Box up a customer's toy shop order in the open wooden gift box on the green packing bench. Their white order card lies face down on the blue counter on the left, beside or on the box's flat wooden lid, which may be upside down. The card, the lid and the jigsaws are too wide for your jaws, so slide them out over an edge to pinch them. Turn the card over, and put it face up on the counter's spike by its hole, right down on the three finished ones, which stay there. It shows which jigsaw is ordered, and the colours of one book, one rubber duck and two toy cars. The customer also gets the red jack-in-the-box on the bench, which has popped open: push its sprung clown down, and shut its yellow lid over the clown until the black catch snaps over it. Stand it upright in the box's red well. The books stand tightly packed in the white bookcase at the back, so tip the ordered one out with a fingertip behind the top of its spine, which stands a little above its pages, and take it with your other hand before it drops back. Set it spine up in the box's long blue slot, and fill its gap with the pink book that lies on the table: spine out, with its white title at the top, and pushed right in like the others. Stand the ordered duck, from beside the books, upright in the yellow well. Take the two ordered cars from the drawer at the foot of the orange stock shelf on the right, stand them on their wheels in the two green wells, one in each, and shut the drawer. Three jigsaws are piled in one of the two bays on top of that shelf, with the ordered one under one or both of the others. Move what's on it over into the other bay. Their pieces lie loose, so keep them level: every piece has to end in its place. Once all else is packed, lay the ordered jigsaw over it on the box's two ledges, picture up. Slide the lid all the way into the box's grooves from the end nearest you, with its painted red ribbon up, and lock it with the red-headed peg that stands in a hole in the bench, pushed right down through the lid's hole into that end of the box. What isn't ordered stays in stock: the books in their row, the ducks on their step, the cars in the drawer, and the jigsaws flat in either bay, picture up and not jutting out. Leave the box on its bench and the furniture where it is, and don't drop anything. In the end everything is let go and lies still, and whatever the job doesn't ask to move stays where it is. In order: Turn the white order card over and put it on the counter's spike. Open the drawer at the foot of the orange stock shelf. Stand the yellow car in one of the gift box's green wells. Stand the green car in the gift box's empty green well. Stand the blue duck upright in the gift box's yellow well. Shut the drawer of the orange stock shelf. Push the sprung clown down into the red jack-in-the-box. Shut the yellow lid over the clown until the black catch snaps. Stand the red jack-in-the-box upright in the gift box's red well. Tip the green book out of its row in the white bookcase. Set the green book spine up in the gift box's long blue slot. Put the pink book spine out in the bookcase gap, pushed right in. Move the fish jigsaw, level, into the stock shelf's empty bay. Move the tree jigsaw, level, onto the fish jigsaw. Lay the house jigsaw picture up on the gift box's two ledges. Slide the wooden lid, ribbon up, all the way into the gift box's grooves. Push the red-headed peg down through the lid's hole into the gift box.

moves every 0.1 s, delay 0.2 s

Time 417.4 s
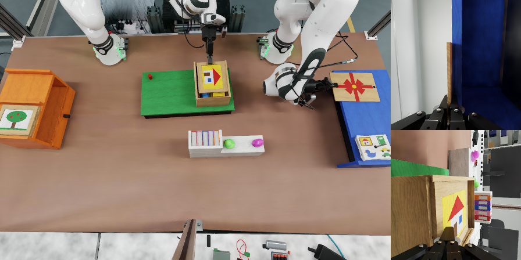C571 R517714415505538408503408462000e416625501 L676718384600500502500600500005e620606420

R497496521
R495499514
R494501509
R493502505
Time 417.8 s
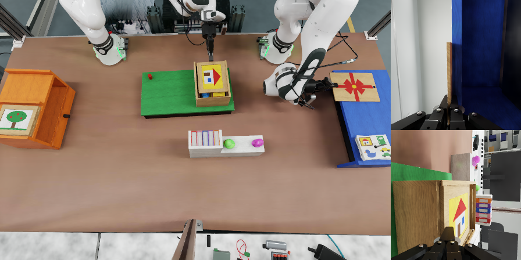C571 R518714421508538408505407462000e415625503 L676718384600500502500600500005e620606420

R494502502500503499500
R494503501500503499500
R496502499500503499500
R497502498500503499500
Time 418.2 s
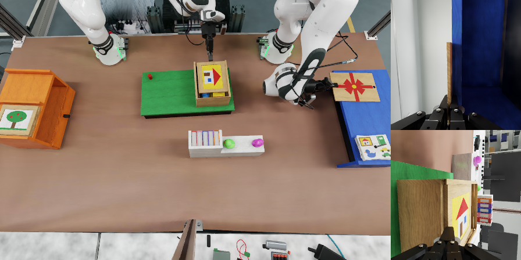C571 R517715421508538408505408462000e415625503 L676718384600500502500600500005e620606420

R498501499500503498500
R499501500500502498500
hold
hold
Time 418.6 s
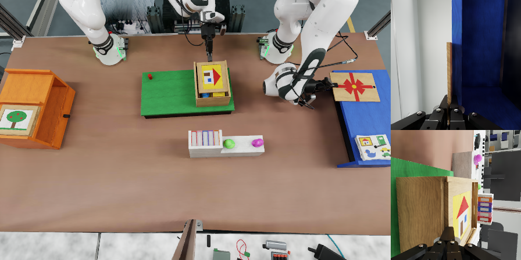C571 R517716420507538408506407462000e415625503 L676718384600500502500600500005e620606420

R500501500
R500502499
R500503498
R500504497
R500504496
R500504496
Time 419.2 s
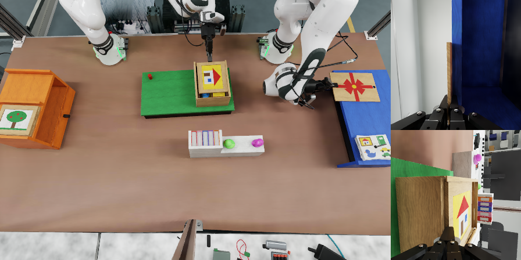C571 R517716420507538408505407463000e415625503 L676718384600500502500600500005e620606420

R501504496
R501504495
R501504493
R501504491
R501504489
R501504486
R502503484
R502503484
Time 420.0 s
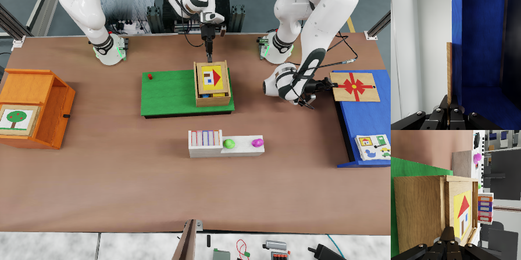C571 R517716419507538408505407463000e416625503 L676718384600500502500600500005e620606420

R502503489
R501503493
R501503496
R501503497
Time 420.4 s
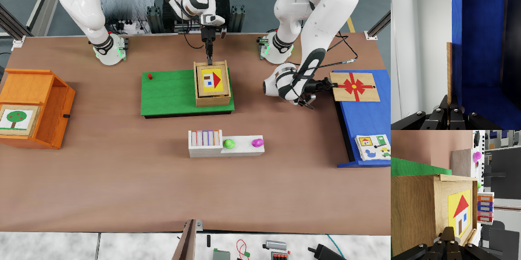C571 R517716416506538408504408462000e416625501 L676718384600500502500600500005e620606421

R501503497
R501503497
R501503497
R501503497
R501491504 L500471501
R501479510 L500442501
R490468514503505497500 L488418496499505499495
R479457518506510494500 L479398494498510499495
R457460515514520488500 L457404491497519498495
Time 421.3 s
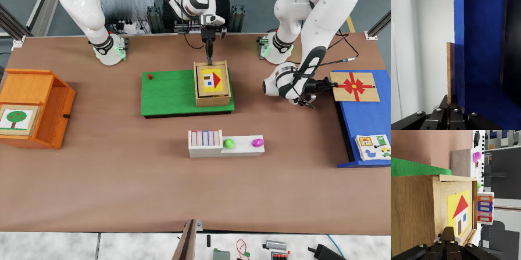C571 R517716416506538408503407462000e416625501 L674715383600501503499600502005e619604425

R439469511521527483500 L438417491497526498495
R426480505525531481500 L425435495497529497495
R418488502528533480500e447443451 L420448499498530496495
R415493504529533480500e440443439 L421459508498527496495
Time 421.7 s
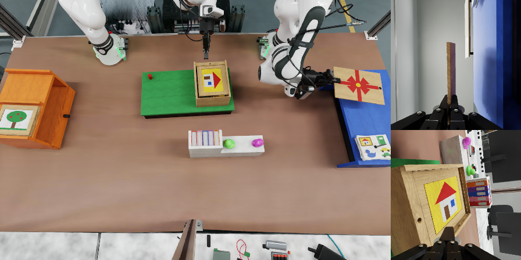C571 R507705417494547412480413455000e408616497 L655692375598504481496600501005e616595452

R415496508530533480500 L422466516498524496495
R415500512530533480500 L425472527497520496495
R422505517530529482500 L426475535497518496495
R439508519527521486500 L455476528496511495495
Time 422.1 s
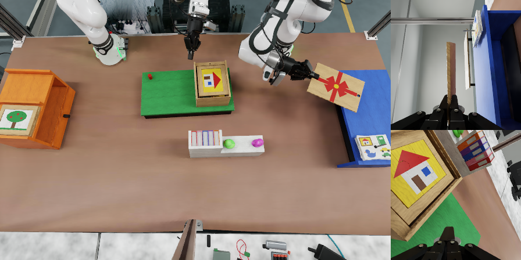C571 R488700412481564426448429452000e396604484 L629687377590505457496600502005e614593467

R441510519528520484500 L454476528496510495495
R438507516529523481500 L449476529496509496495
R433507512528526479500 L435477535496510497495
R431506509528528476500 L424479538496511497495
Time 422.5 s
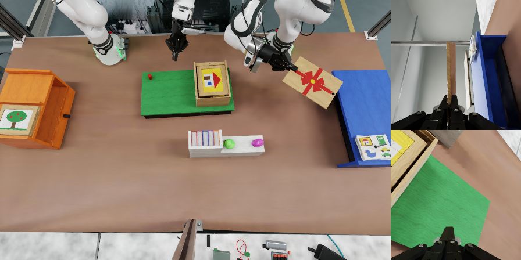C571 R469702412476581447425450457000e377597453 L608686386582504442497600503005e614594473

R431518508527528475500 L420482539496512496495
R432529510525528475500 L419486538496511497495
R439545513522526476500 L421491538496511498495
R444555516520524477500e391566485 L421494539496510499495
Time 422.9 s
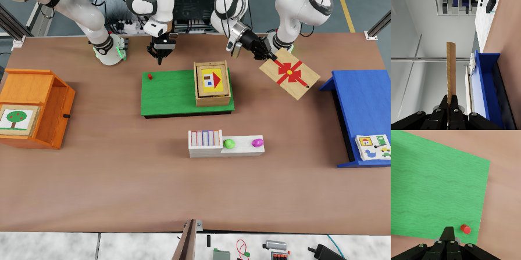C571 R449708411481595477406475476000e349604429 L584683398571503430498600503005e610594471

R465540518514515483500e422552491 L424497543496510499495
R484520519509507488500 L424497546495512499495
R500500516504502493500 L428499552494513499495
R507492510500499496500 L432501558493514499495
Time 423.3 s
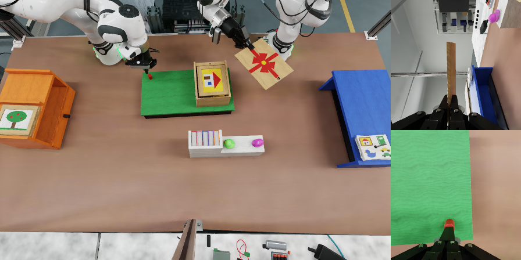C571 R432724411496600498400496498000e323617424 L560683413561505421499600505005e597598459

R506492505498499498500 L438501565493514500495
R505493504497498498500 L441501568492514501495
R504494504498498499500 L443501569492514501495
R502495503 L443500569492514502495
